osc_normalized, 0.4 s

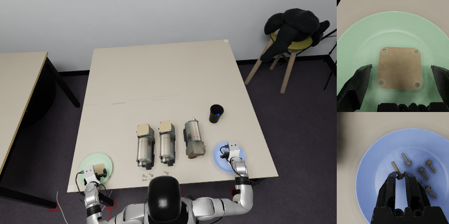R 289 -343 62, 62 3 -79, 5 -100 1, 10. L 254 386 37, 77 13 -63, 17 -98 1, 81. Camera -86 -8 1174, 52 -2 -85, -7 -100 -2

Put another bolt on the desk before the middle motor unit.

[-0.168, 0.300, 0.057, -0.008, 0.021, 0.277, 1.00, 0.000, 0.000, 0.000, 0.000, 0.000, 0.000, -1.00]
